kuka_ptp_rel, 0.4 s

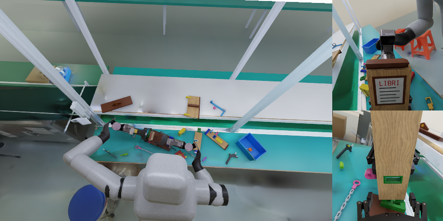R joints -3 15 -22 -100 -6 -7 49, 353 80 141, 27 95 -16, 93 -21 31, 71. L joints -72 64 103 -88 -52 -37 -56, 352 127 187, -11 -94 -33, -92 21 -32, 64. Camera 12 8 1196, 49 1 -87, 6 -100 2

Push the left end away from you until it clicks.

R: PTP_REL {A1 1.25, A2 -0.79, A3 -0.62, A4 0.57, A5 -0.32, A6 0.85, A7 -0.15}
L: GRIP(22.9)
